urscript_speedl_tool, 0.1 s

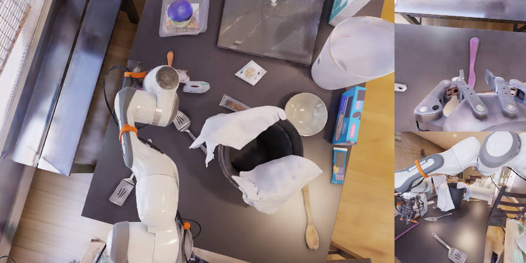R -188 1340 300, -31 95 10, 21 -4 98, 46. Camera 1431, 0 99 11, 100 0 0

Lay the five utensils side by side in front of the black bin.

speedl(in_tool([-0.002, -0.003, -0.003, 0.02, -0.01, -0.06]), a=5)
rq_move(122)
